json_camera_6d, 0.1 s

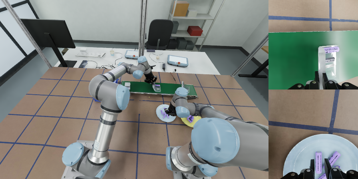R 315 220 968, -1 66 76, -100 5 -6, 21. L 189 -57 1117, 41 62 67, 91 -21 -36, 9. Camera 936, 2 -66 -75
{"right": {"position": [0.315, 0.220, 0.968], "rotation": [0.078, 0.754, -0.653, -0.997, 0.050, -0.061], "gripper": 0.021}, "left": {"position": [0.189, -0.057, 1.117], "rotation": [0.081, -0.752, 0.654, 0.909, -0.214, -0.359], "gripper": 0.009}}

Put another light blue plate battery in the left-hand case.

{"right": {"position": [0.314, 0.230, 0.980], "rotation": [0.079, 0.753, -0.653, -0.997, 0.050, -0.063], "gripper": 0.021}, "left": {"position": [0.189, -0.057, 1.117], "rotation": [0.081, -0.752, 0.654, 0.909, -0.214, -0.359], "gripper": 0.000}}
